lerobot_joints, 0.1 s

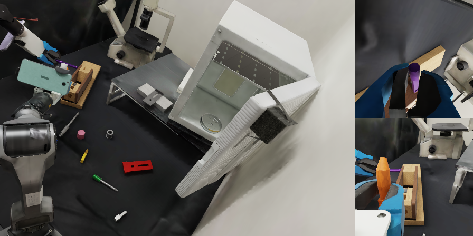R joints 57 89 -42 47 -37 104, 392 66 172, 88 42 -24, 43 -90 -1, 21. L joints 16 110 -88 -29 45 62, 543 270 77, 64 -24 -73, 76 34 55, 14. Camera -174 -509 867, 74 13 -66, 47 -80 37
{"right_j1.pos": 57.1, "right_j2.pos": 89.4, "right_j3.pos": -42.1, "right_j4.pos": 46.7, "right_j5.pos": -37.4, "right_j6.pos": 104.2, "right_grip.pos": 14, "left_j1.pos": 16.1, "left_j2.pos": 109.8, "left_j3.pos": -87.5, "left_j4.pos": -29.2, "left_j5.pos": 45.4, "left_j6.pos": 62.1, "left_grip.pos": 10}

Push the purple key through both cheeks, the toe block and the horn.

{"right_j1.pos": 57.1, "right_j2.pos": 89.4, "right_j3.pos": -42.1, "right_j4.pos": 46.7, "right_j5.pos": -37.4, "right_j6.pos": 104.2, "right_grip.pos": 2, "left_j1.pos": 15.0, "left_j2.pos": 110.0, "left_j3.pos": -87.7, "left_j4.pos": -28.9, "left_j5.pos": 44.4, "left_j6.pos": 61.3, "left_grip.pos": 0}
